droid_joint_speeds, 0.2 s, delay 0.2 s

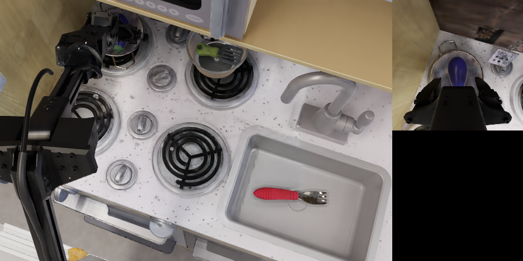R joints 17 31 6 6 20 -5, 435 127 144, 50 16 -85, 28 -96 -1, 54. Camera 82 -136 888, 29 10 -95, 31 -95 0

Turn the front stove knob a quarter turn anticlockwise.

[-0.06, -0.50, 0.81, 0.01, 0.44, 0.46, 0.03]
